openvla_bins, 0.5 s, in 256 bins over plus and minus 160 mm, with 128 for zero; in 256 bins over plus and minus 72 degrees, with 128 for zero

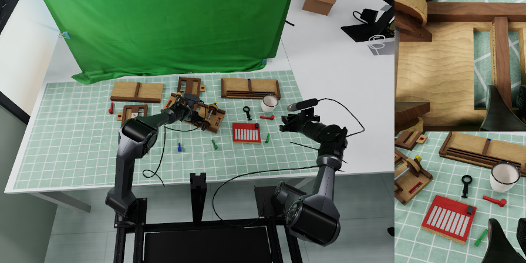R 338 -50 844, -22 -30 93, 96 -26 14, 21. L -26 -75 1102, 19 3 98, 92 35 -19, 23. Camera 951, 1 -48 -88

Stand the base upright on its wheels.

128 128 128 128 128 128 53 129 129 129 128 128 128 62
